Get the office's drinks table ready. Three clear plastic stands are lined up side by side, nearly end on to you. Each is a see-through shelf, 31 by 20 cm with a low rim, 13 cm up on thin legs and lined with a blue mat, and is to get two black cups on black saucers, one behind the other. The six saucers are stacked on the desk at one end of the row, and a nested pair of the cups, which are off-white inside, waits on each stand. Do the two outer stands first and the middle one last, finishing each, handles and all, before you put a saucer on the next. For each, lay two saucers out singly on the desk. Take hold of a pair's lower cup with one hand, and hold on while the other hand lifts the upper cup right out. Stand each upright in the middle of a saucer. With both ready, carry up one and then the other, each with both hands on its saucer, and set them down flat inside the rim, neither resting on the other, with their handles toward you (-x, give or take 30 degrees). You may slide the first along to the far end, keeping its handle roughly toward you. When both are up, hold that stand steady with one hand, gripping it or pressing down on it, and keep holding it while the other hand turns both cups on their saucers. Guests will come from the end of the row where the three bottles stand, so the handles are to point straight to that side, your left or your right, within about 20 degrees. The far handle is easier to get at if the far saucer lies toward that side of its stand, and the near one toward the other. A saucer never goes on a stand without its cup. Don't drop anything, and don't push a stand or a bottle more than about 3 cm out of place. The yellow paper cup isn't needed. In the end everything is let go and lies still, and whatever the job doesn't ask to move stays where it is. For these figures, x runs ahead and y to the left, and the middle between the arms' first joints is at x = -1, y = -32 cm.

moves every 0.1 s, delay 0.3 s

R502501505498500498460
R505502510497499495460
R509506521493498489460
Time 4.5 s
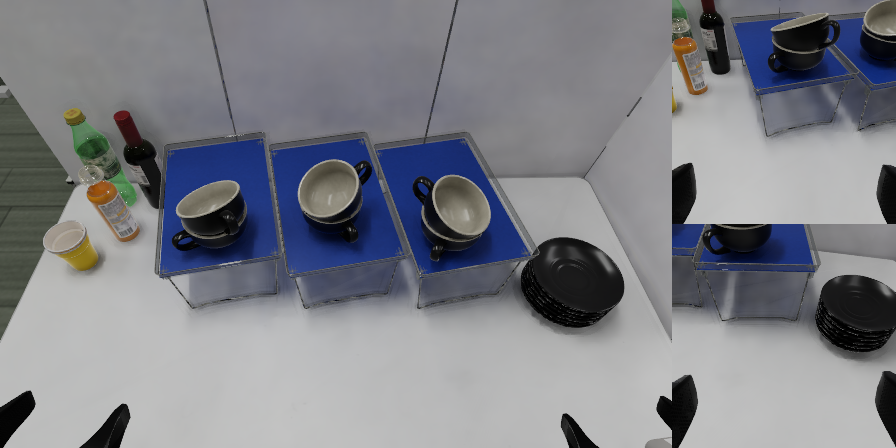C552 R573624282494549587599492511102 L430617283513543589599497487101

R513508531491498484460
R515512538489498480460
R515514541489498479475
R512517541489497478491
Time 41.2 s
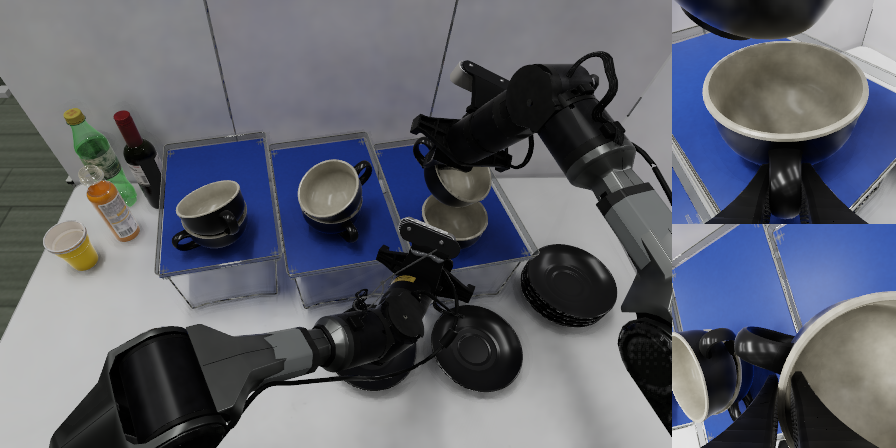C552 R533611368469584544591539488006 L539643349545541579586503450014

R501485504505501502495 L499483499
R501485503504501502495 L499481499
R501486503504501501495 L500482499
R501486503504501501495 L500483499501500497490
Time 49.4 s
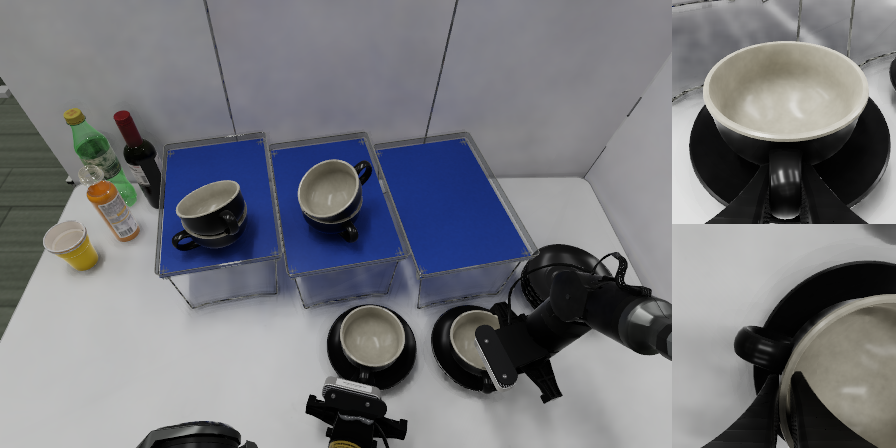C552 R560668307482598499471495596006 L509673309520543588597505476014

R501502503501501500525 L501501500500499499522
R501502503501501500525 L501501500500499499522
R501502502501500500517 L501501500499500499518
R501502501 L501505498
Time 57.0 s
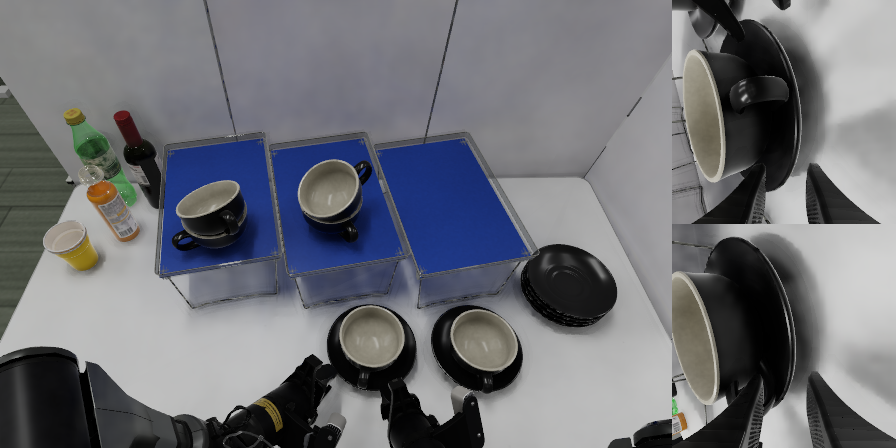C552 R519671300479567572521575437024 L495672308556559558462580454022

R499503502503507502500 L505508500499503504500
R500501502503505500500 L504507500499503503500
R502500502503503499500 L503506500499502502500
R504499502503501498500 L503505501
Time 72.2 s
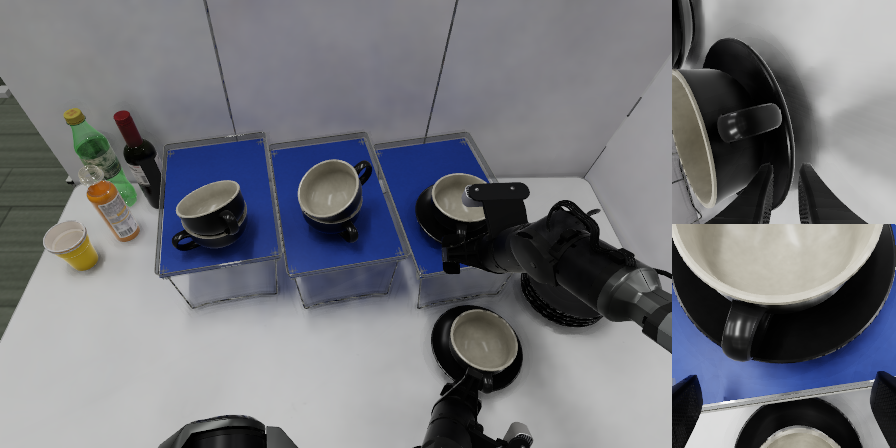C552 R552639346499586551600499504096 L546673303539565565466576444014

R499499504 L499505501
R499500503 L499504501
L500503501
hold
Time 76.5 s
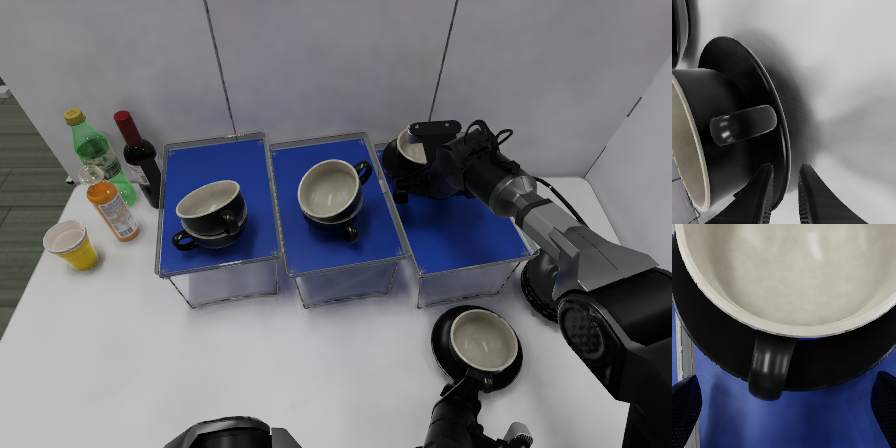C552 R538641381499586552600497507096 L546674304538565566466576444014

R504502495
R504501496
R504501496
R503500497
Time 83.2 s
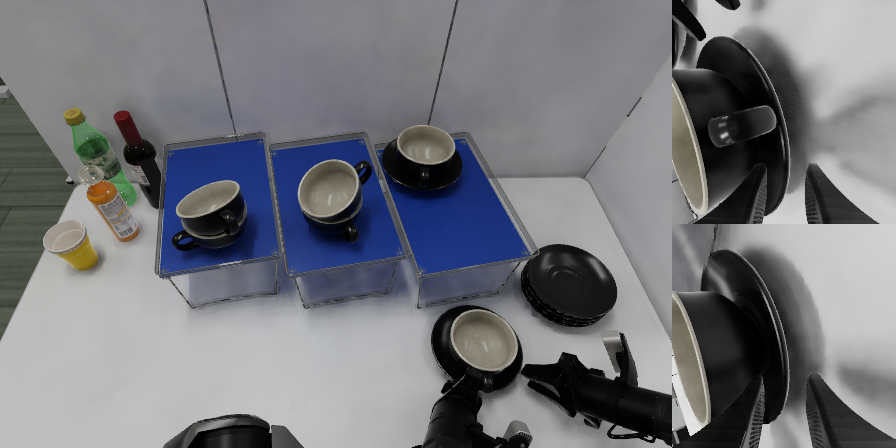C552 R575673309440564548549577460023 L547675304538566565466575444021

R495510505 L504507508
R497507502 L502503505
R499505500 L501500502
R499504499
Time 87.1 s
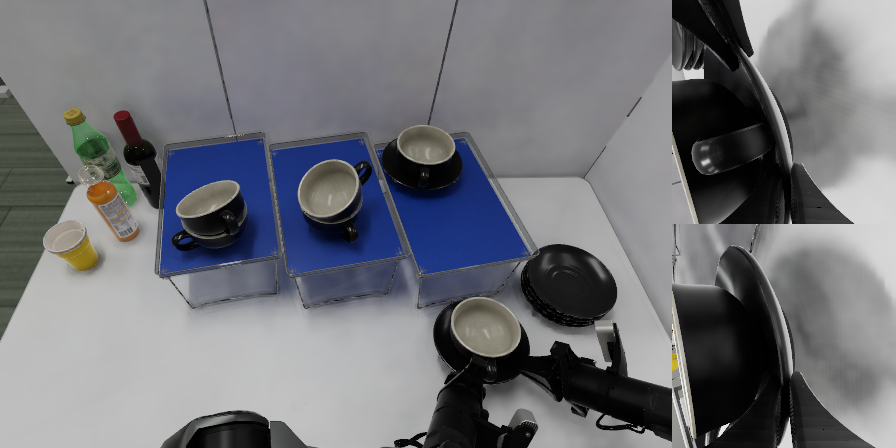C552 R570666312437559551546581463005 L549668308541558570470581450005

R487456490497506502497 L490454495501507500495
R491459503497505502497 L493457507502506499495
R493461515498504503497 L497459516502505499496
R497468527498503503497 L502465528502504499496
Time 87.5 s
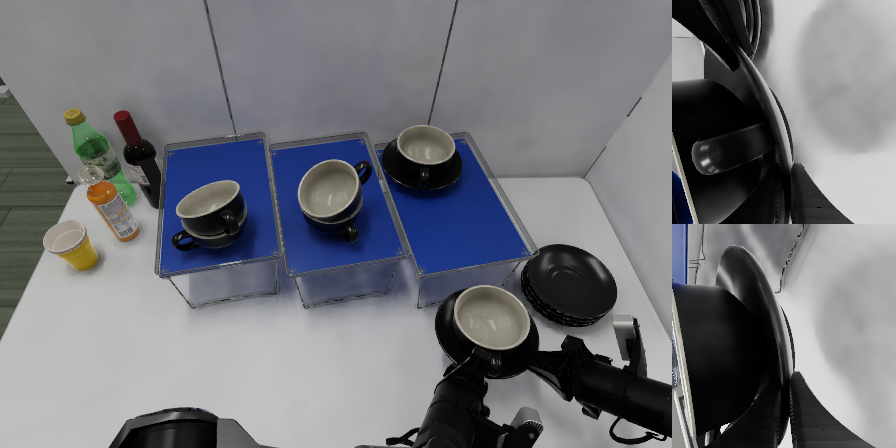C552 R567649308441558556544582463005 L545652306546556569469583453005

R500472534499503503497 L505469535502503498496
R501481527499503503497 L506479527501502498496
R501487531499502504497 L506484530
R501490536499502504497 L507486536
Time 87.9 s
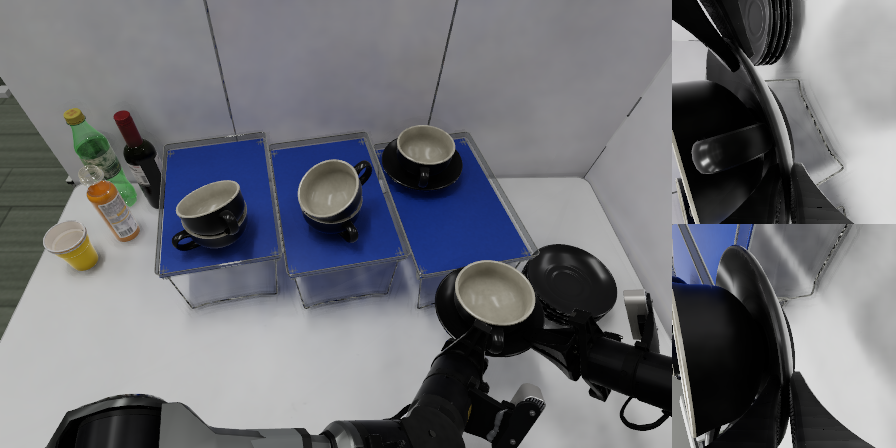C552 R566638315441558557544581462005 L544641313548555568468584456005

R501492531499502503497 L507489531
R502495534499503503497 L508492534501502498496
R502497538499502503497 L509494538501501498496
R502498532499503503497 L508496532
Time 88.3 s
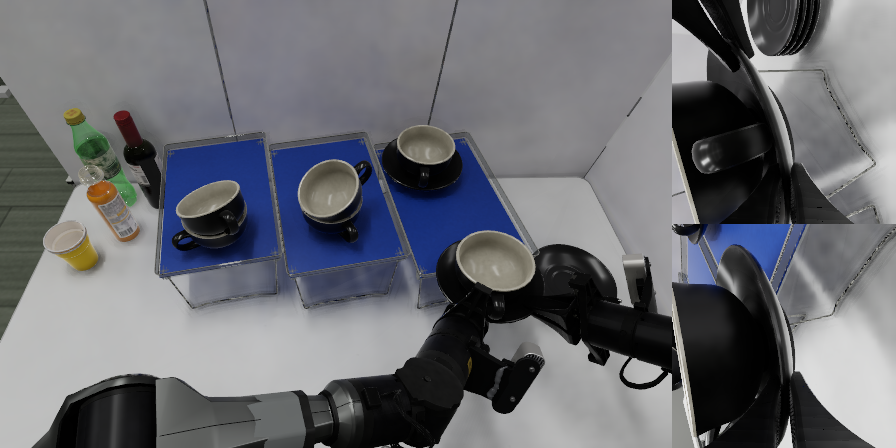C552 R567635323440557556543582462005 L545637321548555568467584456005

R502499535499503503497 L507497535
R502501539499503503497 L507499539502501498496
R501501533499503503497 L507499533501501497496
R502502534499503503497 L507501535501501497496
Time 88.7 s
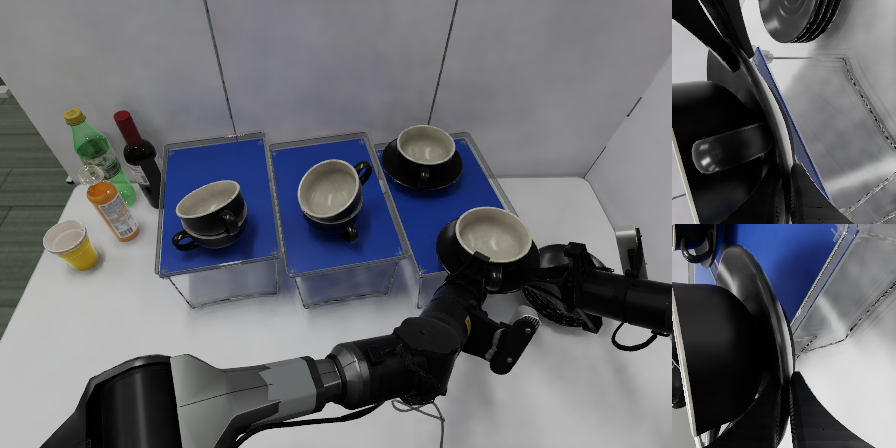C552 R568635333440556556543582463005 L546637331548555569467584456005

R502504537499503503497 L507502538501502497496
R501507536499503503497 L507505537502502497496
R501508532500504503497 L506506532502502497496
R500509521500504503497 L506508521501501497496
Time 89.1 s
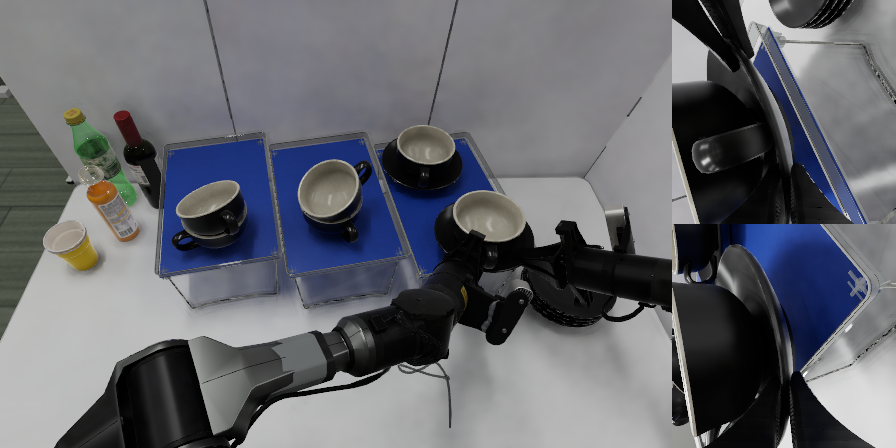C552 R569636344439556556543583463005 L548639341547555569468584456005

R499510513499504503497 L505509513501501497496
R499510508499503503497 L504509508501501497496
R498510506499503502497 L504509506501501497496
R498508504499504502497 L504507505501501497496
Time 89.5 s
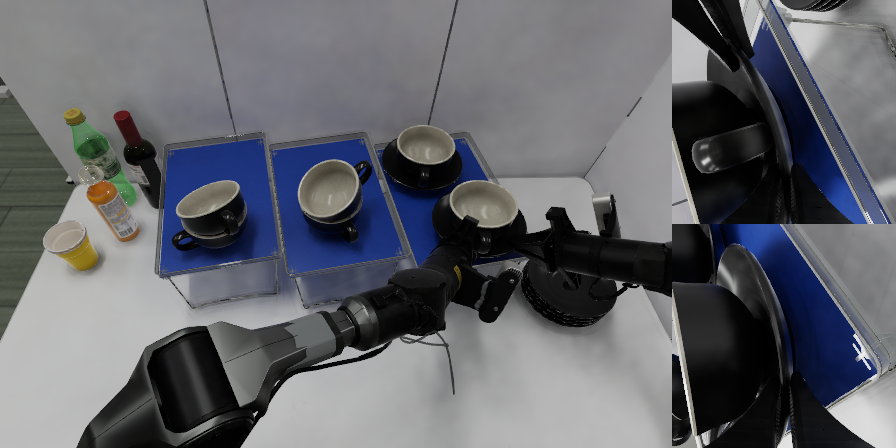C552 R570640352439556556542583464005 L548643350547554569467584456005

R498508503498504502497 L504506503500502497496
R498507501497504502497 L504505502499502497496
R498507501496504502497 L504505501498501497496
R498506500496504502497 L504505500498501497496
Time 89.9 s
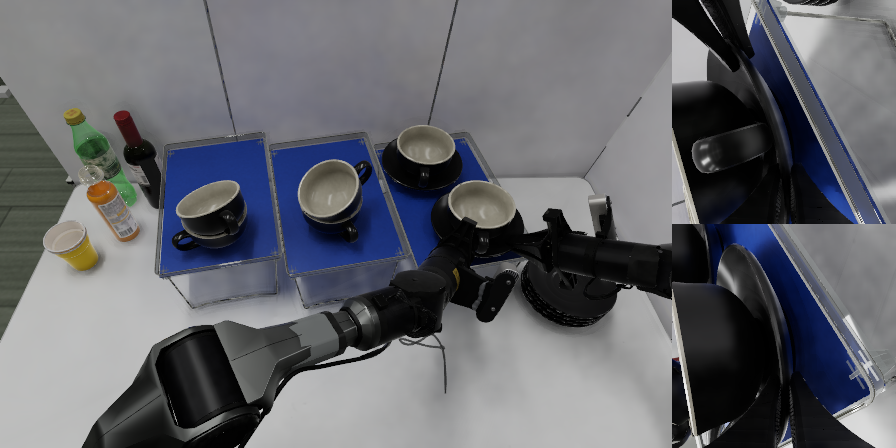C552 R570642353438554557542584466005 L548645351547553570468585458005

R498506500496503502497 L504505500498501497496
R498507500496503502514 L504505500498501497514
R498506500496503502511 L504504500498501497510
R499506500496503502507 L503504499499501498506
R505502503497505502500 L503503498
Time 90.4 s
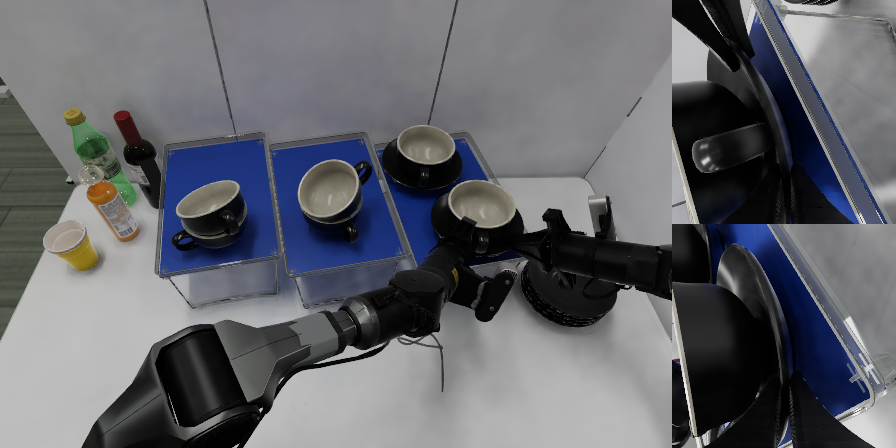C552 R570642354438554557542584466006 L548645352548552570468585458006

R507502503498505502500 L504503494
R507502503498504501500 L504502494
R510497499499503500500 L500498490
R514492495 L495494487
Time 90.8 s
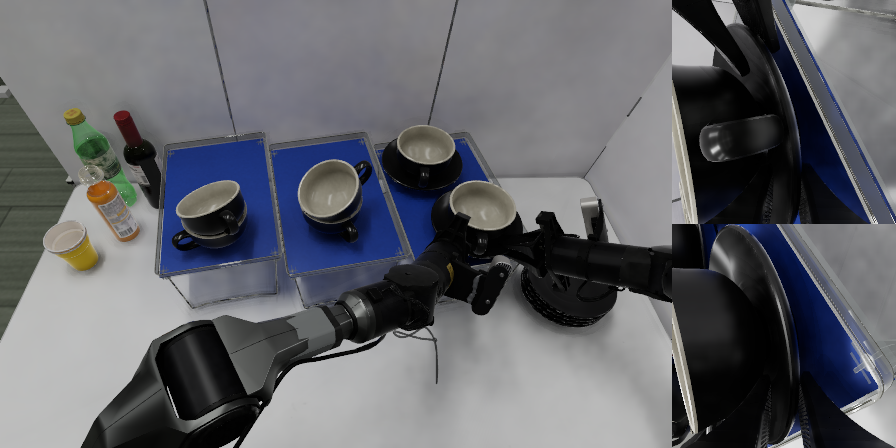C552 R568643353437554556541584464015 L548645354549552570471586457014

R517487489 L489488484
R517481485 L486480483
R511484487 L489482488
R505490491 L493487493
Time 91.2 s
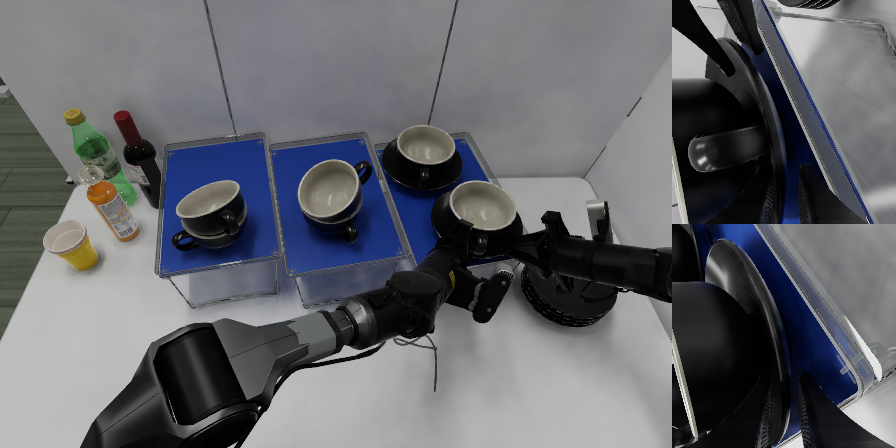C552 R571643352439555557539584461015 L548646351549553569469585457014

R501494495 L495493498
R500495497 L495497500
R500496497 L495497501
R501496498 L495496501
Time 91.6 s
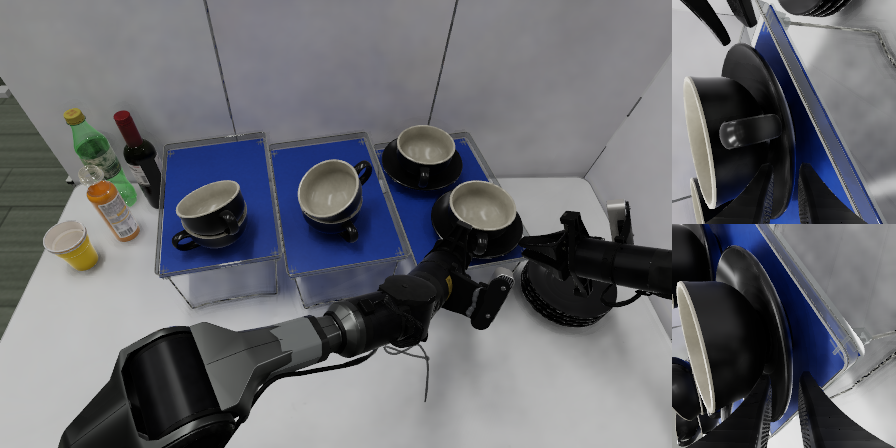C552 R574640349439555557539584461015 L546641347551552569470585458014

R500497498 L496496501
R500498499 L497497501
hold
hold
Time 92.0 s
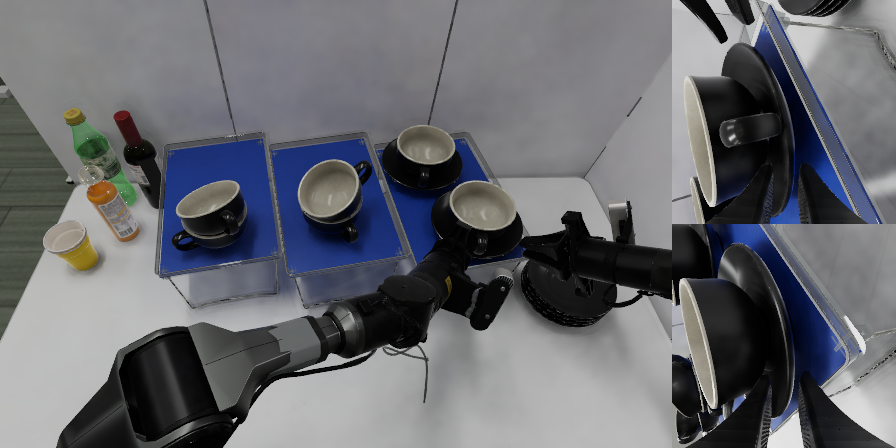C552 R574639349438555557539584462015 L546641347550552569470585458014

hold
hold
R502496503502499498508 L499498497498500498515
R504493505503497497508 L499495495496500496515
R509485511507493493505 L497490489490500491508
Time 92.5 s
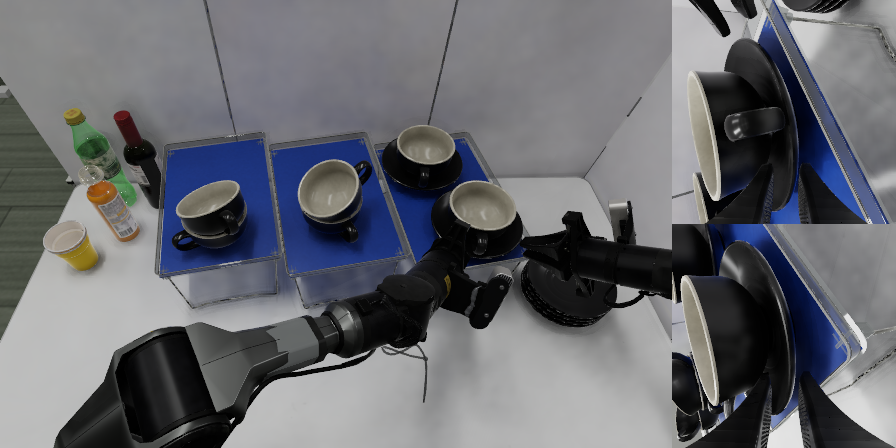C552 R574639349438555557539584462015 L545640347550552569470586458014

R513479516510490491500 L495486485485499487500
R512477522511488489500 L494488482482499484500
R509479525511487488500 L494491481480499482500
R503482529511487487500 L494499482480499481500
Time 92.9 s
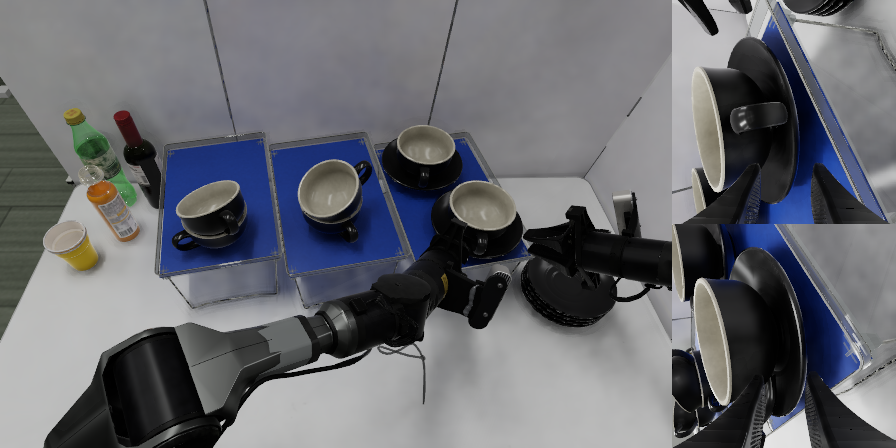C552 R576634351438555557547583470022 L543638344552554566475584451028

R498485531512487486500 L495504482480499481500
R491488534512486486500 L496509483480498481500
R487489535512486486500 L496511483480497480500
R483491536512487486500 L496513484482495479500
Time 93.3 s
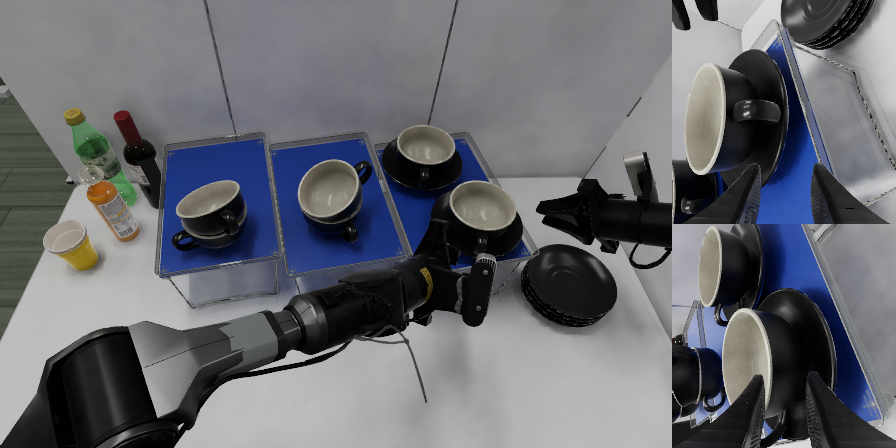C552 R579626360439556556561578488022 L541637337560557556490574434028

R481493537512488486500 L496514485483494479500
R480495538512488486500 L496517488484491478500
R480496540513489486500 L496519491485488478500
R479497540514490485500 L495520497488485479500
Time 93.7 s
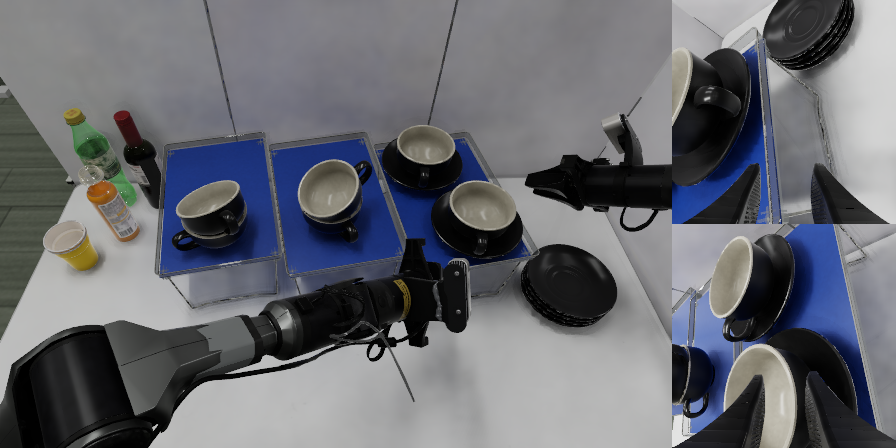C552 R575623369439558554572570506022 L539642331568557547504561421028

R478497540514491485500 L495522501488483480500
R477498540515491485500 L494527504490482482500
R477498540515491485500 L493531507490481482500
R477499540516491485500 L491531512490480482500
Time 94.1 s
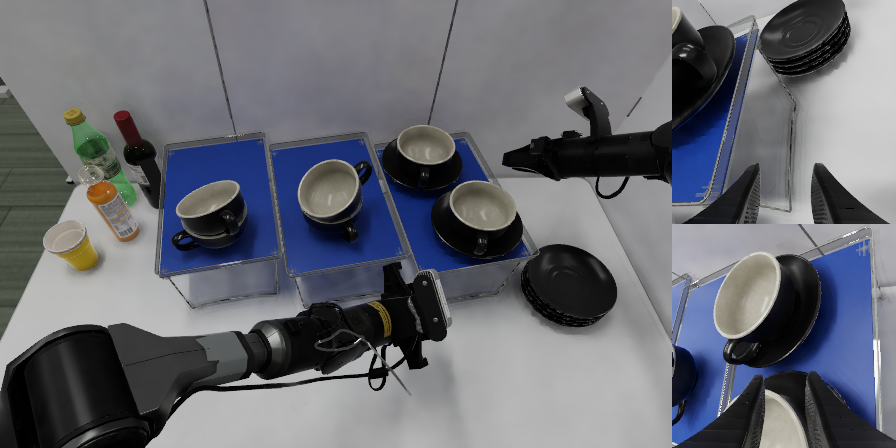C552 R568621380440560553579556526022 L536649327573550546526543413028

R476500539516492486500 L490531515491479483500
R476502536515493487500 L491528519492479484500
R478502532514494488500 L492525519493481486500
R481502527512495490500 L494521518495484488500
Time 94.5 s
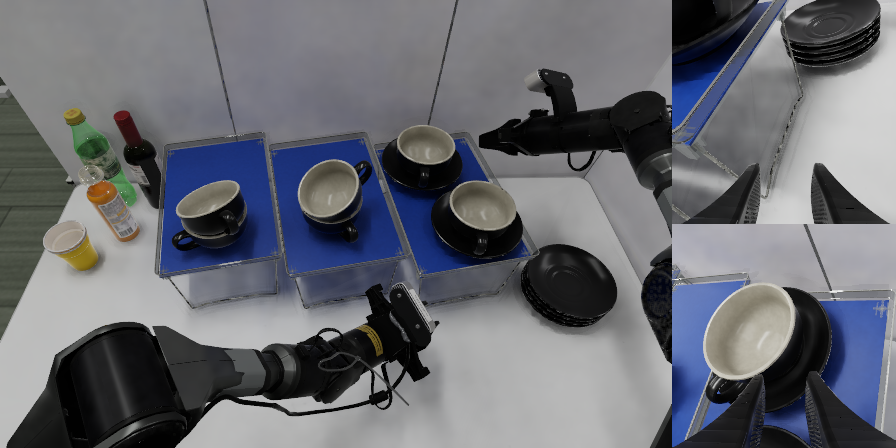C552 R559621393444561556582535545022 L534660328571542557551525418028

R485502523511496492500 L497516517497487489500
R487502519509497494500 L500511516498490491500
R489502517508498495500 L502507515499491492500
R490502515507499496500 L502505514499492493500
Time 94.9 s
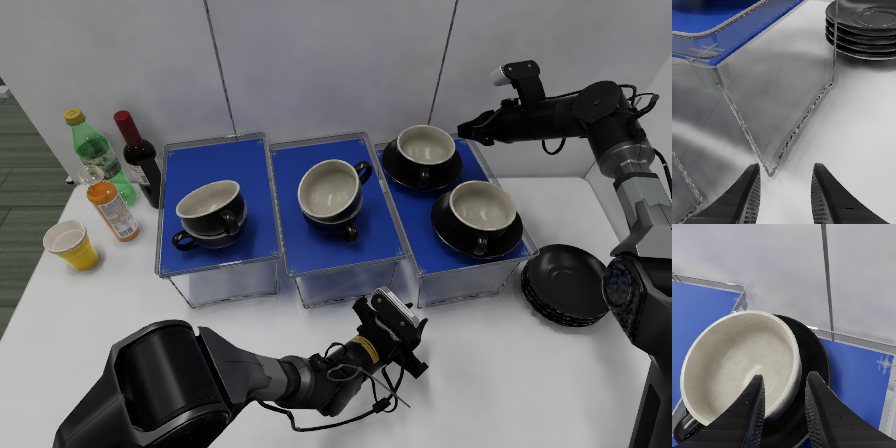C552 R554622400446561558582521554022 L532667332565539565566513426028

R491501513506499497500 L501505513500493494500
R491500512506499497500 L501505512500494495500
R493499510505500498500 L500503509500495496500
R493500509505500498500 L500503510500495496500
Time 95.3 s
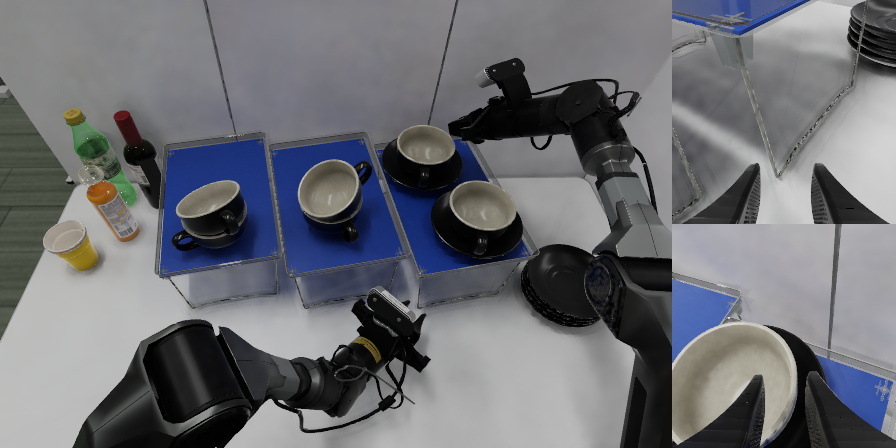C552 R551624404447560560580512559022 L532671336562537569573506431028

R492500510505500498500 L501503511500495495500
R493499510504500499500 L501503510501495496500
R494499508503501500500 L499502508501496497500
R496499506 L498500507502497498500
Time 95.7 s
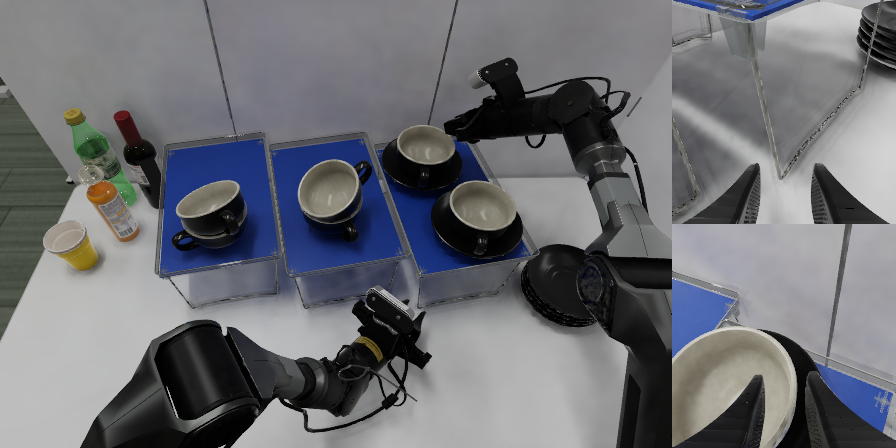C552 R549624405448560560579508560022 L533672337561536570575503434028

R496499504 L499499506502497498500
R496499504 L499499506502498498500
R496499504 L499500506
R497499504 L499500505
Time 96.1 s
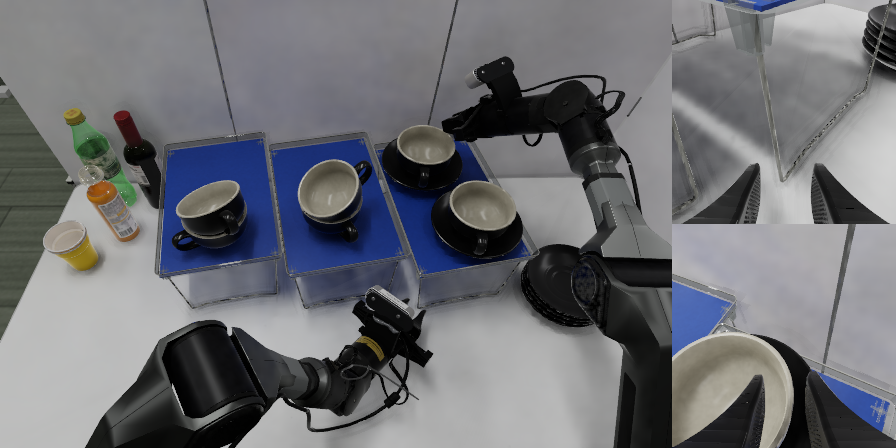C552 R549624406448560561579507561022 L533673338561536571576502435028

R498498503 L499499504
R500498502 L499499503
hold
hold
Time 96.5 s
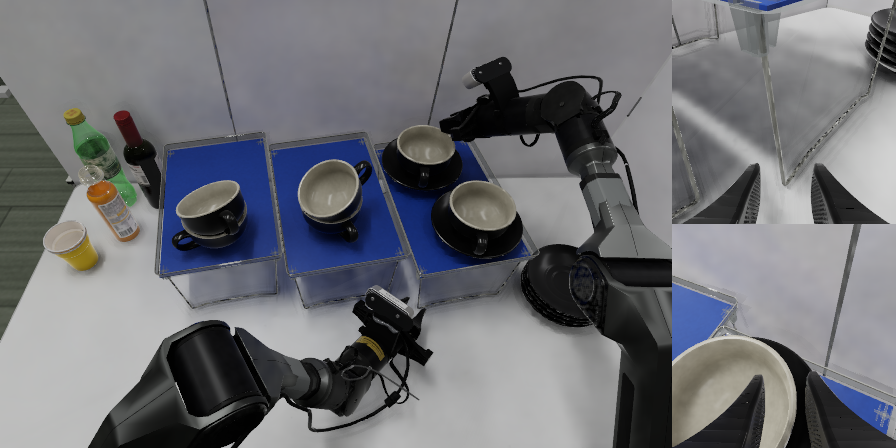C552 R548624407448559562579507560022 L533673339560534572576501436028

hold
hold
hold
L503502503
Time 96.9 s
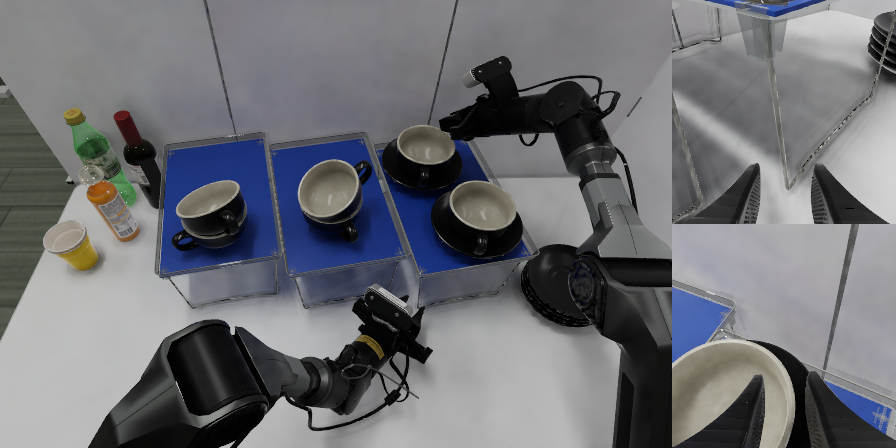C552 R548624407449559562580506560022 L532673339560533573577501436028

L507504507
R500501500 L512506512
R499502501 L515509516
R498510504 L512510512
R496518506 L508509508498500503500
R495523507 L503506503498501503500
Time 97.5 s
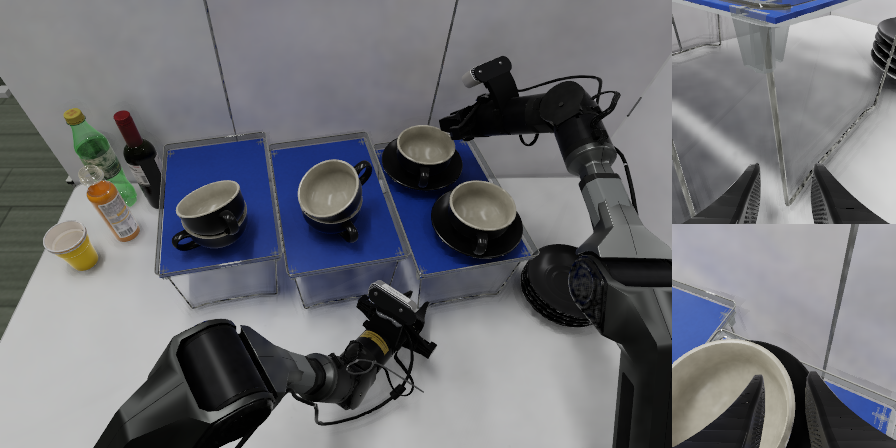C552 R548624407449559563580506560022 L536673343560532573577500437028

R493525507 L502504500
R494519504 L501503499
R495513501 L501503498
R497507499 L501503498500501501472
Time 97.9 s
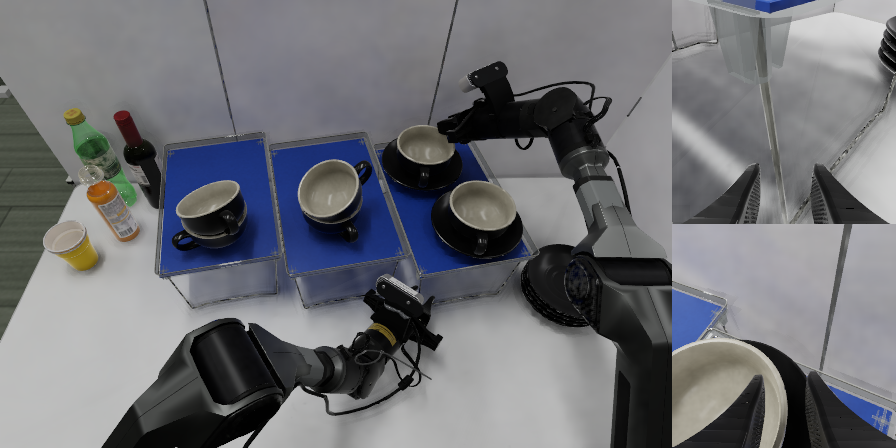C552 R547629410449558563581506559022 L538675346559533573578500437028

R497504499 L501502498500501501472
R498503499 L501502498500501501485
R497503498 L500502499499500500495
R498503499 L499502499499500500495
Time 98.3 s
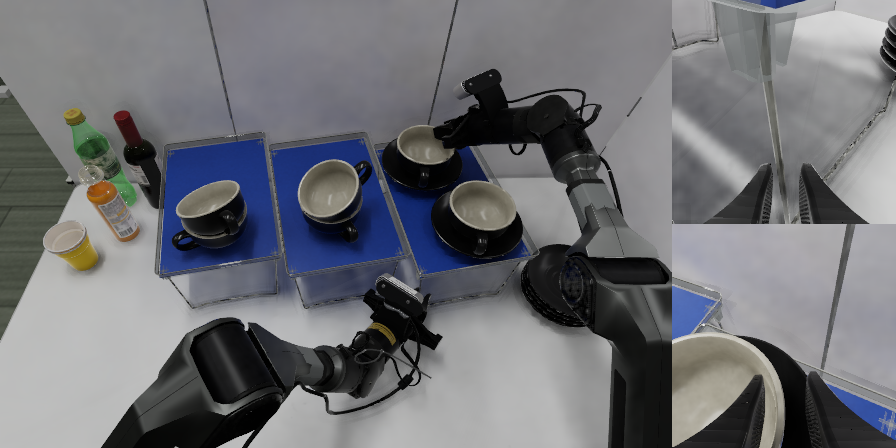C552 R547631410449559563580506559022 L538675346559533573577501437010

R498503499 L499502499499500500495
hold
hold
R500501500499500500478
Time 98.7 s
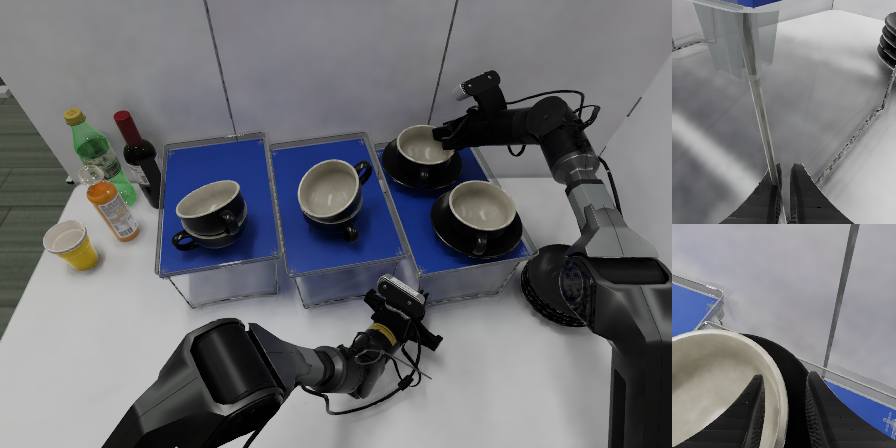C552 R546632410449559563580506559022 L538675345560533573577502436005

R500500500499500500478
R500500500499500500491
R501500499499500500495
R501500499499500500495
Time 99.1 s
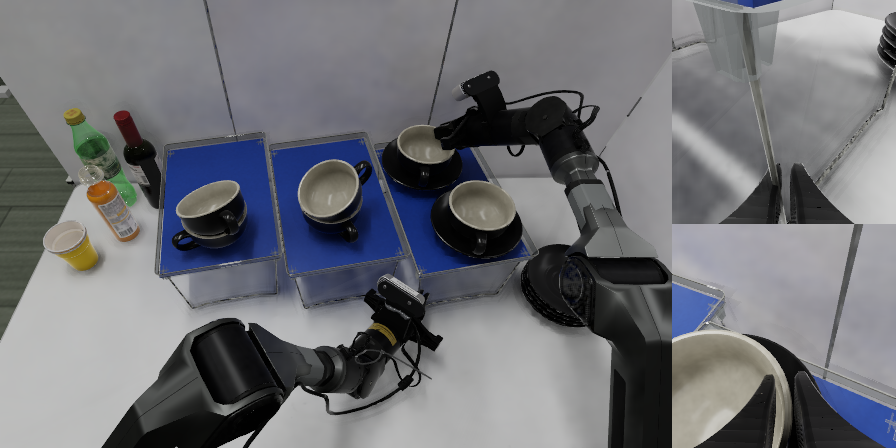C552 R546632410449559563580506560008 L538675345560533573577502436005

R501500499500500500495
R502500498500503500495
R503500497500506500495
R505500496500514500495
R507500495500520500495
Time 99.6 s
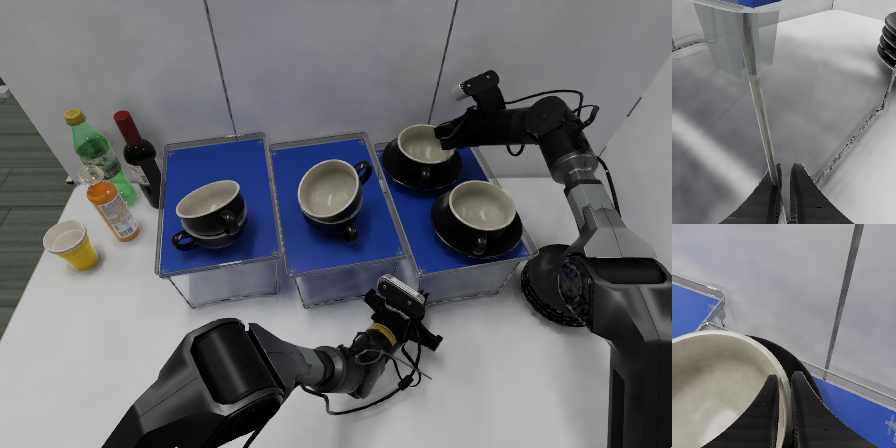C552 R546632410449559563580507560006 L538675345560533573577502436005

R507500493501524501495
R508500493501526501495
R508500492501526500495
R507500491501527500495
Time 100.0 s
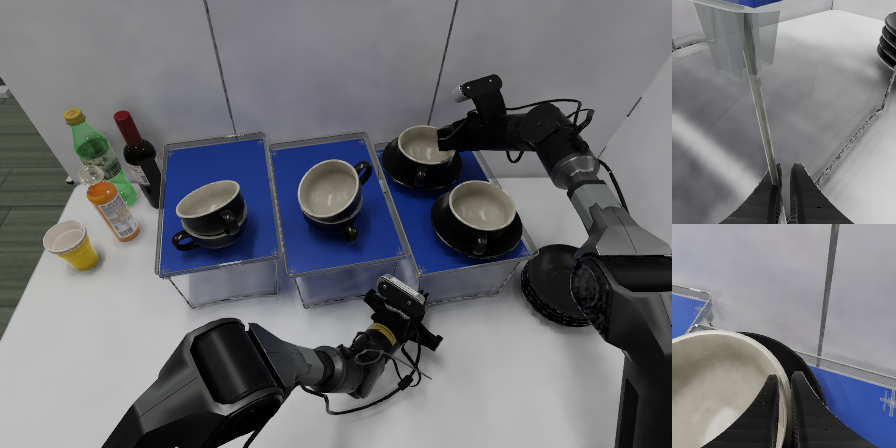C552 R548632408461559570590507544006 L538675345560533573577502436005

R507500490501526500495
R507500490501526501495
R506501490501526501495
R506501489501526500495
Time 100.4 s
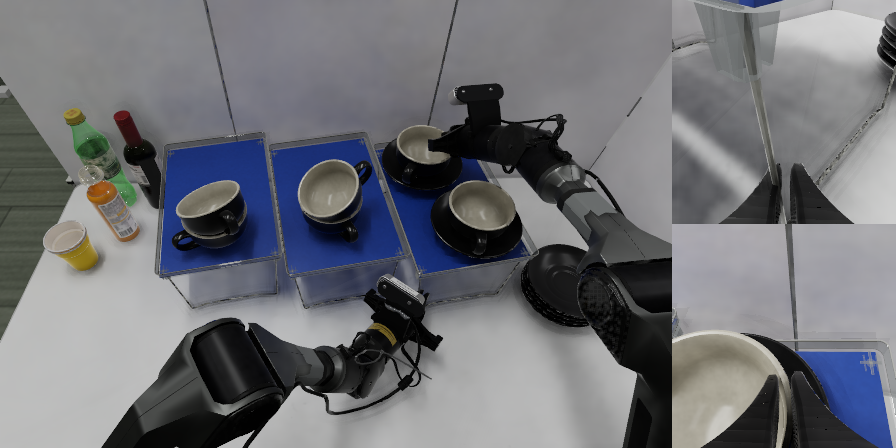C552 R549632406480559578598507519006 L538675345560533573577501436005

R505501488501526500495
R504501487500526500495
R503501486500526500495
R502500487500526500495
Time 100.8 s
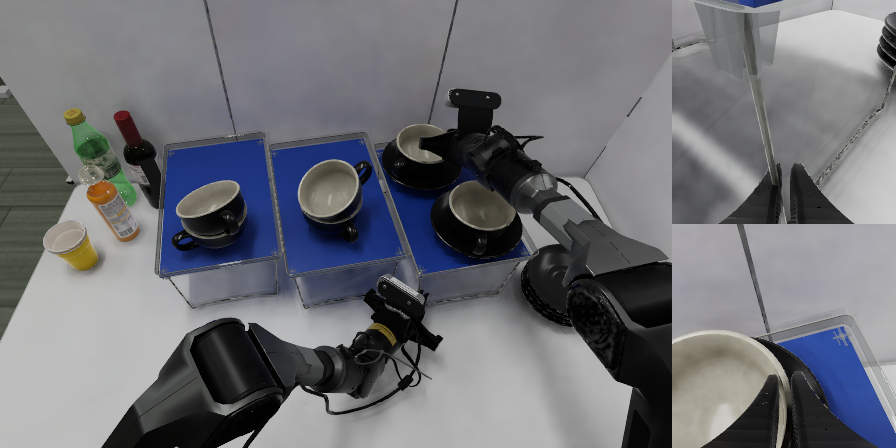C552 R551632403504559581599508490006 L538675345560533573577501436005

R500500488500526500495
R499501488500526500495
R498500489500525500495
R498500489500523500496
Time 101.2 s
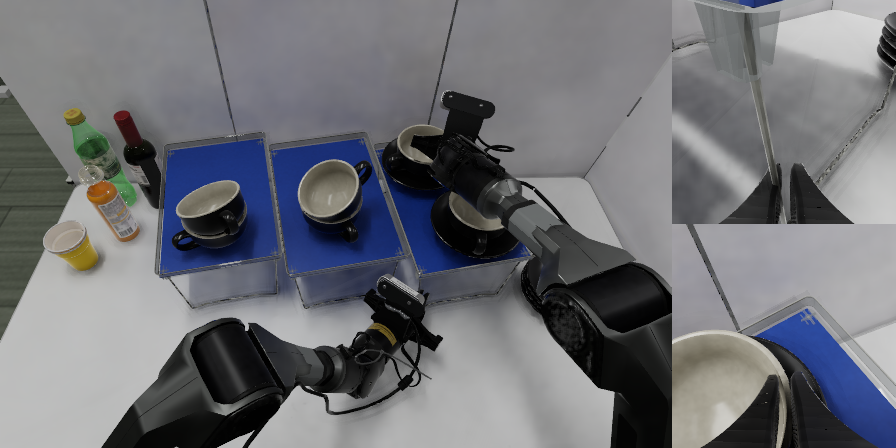C552 R551632399530559575590508458006 L538675345560533573577501436005

R498501492500516499496
R499501494500510499496
R500500497500505499496
hold
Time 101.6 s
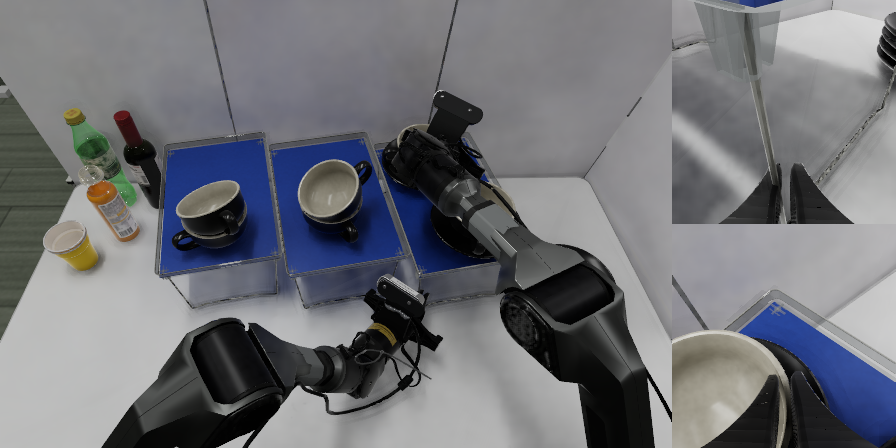C552 R551632396548559565577508436006 L538675345560533573577501436005

hold
hold
R500500499500500499518
R500500499500500499518
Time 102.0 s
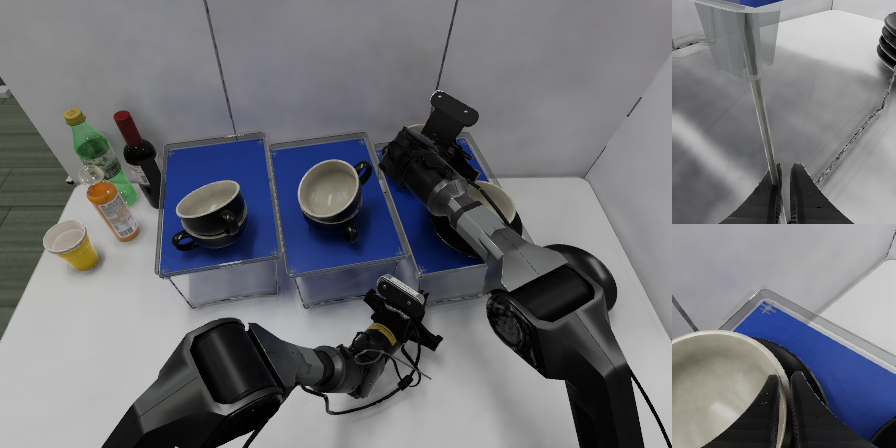C552 R550632396550559563574508434006 L538675345560533573577501436005

R500500500500500499513
hold
hold
hold
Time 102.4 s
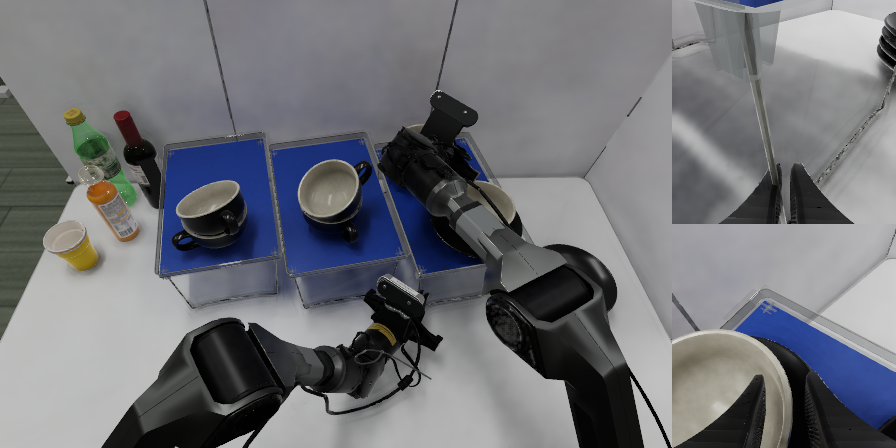C552 R550632395550559564574509433022 L538675345560533573577501436005

hold
R499493498500499500500
R497487495501498500500
R496478492501496501500
R495470490501493501500
R499472492498488501500
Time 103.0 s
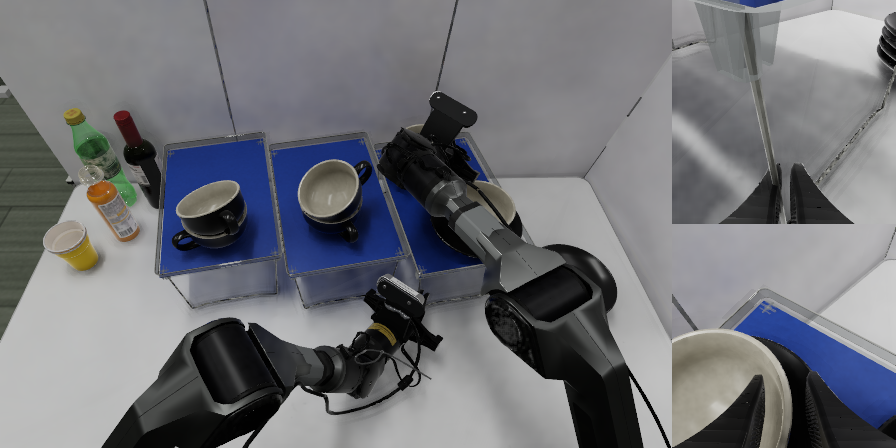C552 R550632395551558563574508433022 L538675345560533573577501436005

R503478494494483501500
R505485496492478501500
R510489497491476501500
R512491497491475501500
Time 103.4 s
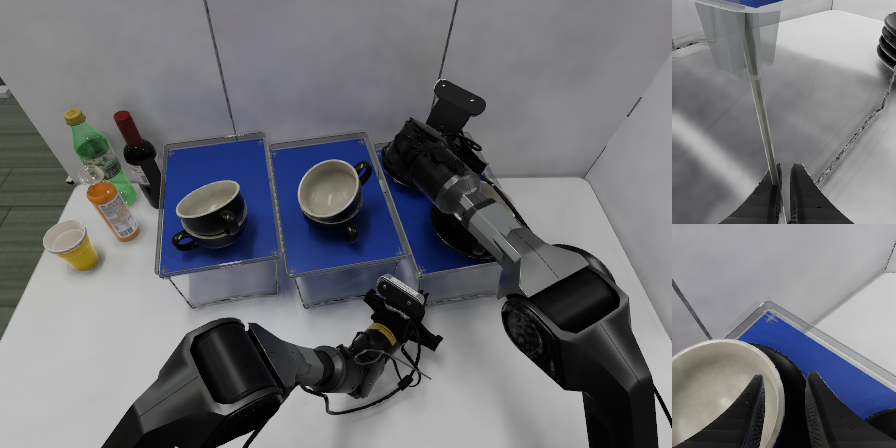C552 R549623392544559567580507441022 L538675345560533573577501436005

R511492495491474502500
R510493493492474502500
R509494492493473502500
R508495490495473502500
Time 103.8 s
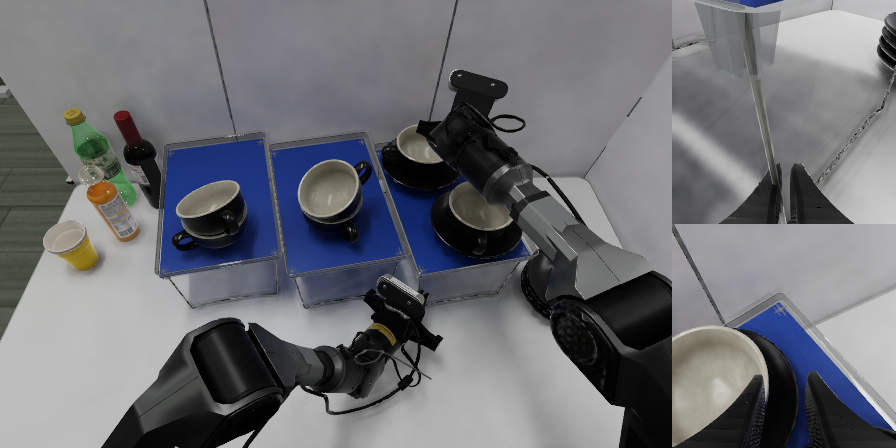C552 R553620390529567568591502459022 L538675345560533573577501436005

R508496489496473502500
R509497488497473502500
R509497487498473502500
R510498486499473502500
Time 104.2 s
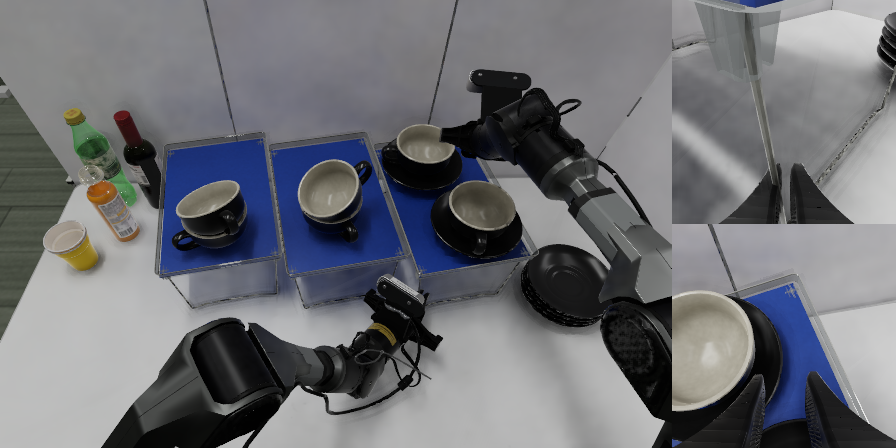C552 R557620387509574566599500486022 L538675345560533573577501436005

R510498485500474502500
R510500483500474502500
R509502481499475502500
R506501486500482503500
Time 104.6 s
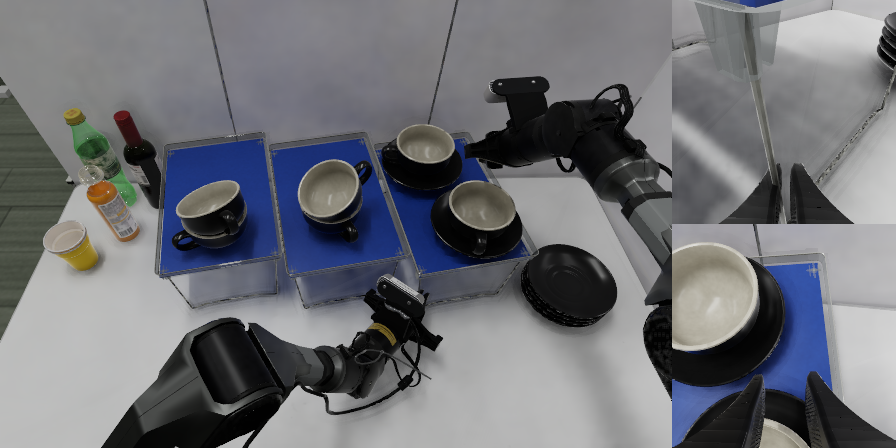C552 R561621381487578561598501520022 L538675345560533573577501436005

R505501488500485503500
R504501489501488503500
R504502489501488503500
R503502490501490503500
